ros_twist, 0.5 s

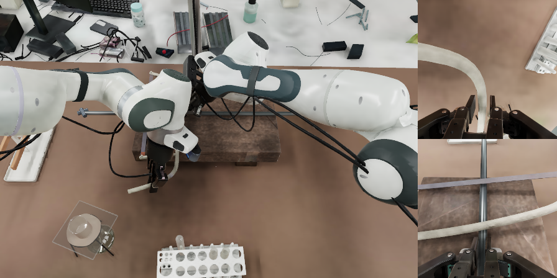R 616 39 149, -1 57 -82, 100 2 0, 14. L 365 118 118, -40 23 -89, -88 -37 30, 24. Camera -11 -29 932, 55 -2 -83, 1 -100 2

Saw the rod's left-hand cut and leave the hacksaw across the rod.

right_twist: {linear: {x: 0.001, y: -0.018, z: 0.026}, angular: {x: -0.01, y: 0.01, z: 0.00}}
right_gripper: {position: 0.036}
left_twist: {linear: {x: 0.011, y: 0.039, z: 0.150}, angular: {x: 0.00, y: 0.00, z: 0.00}}
left_gripper: {position: 0.027}
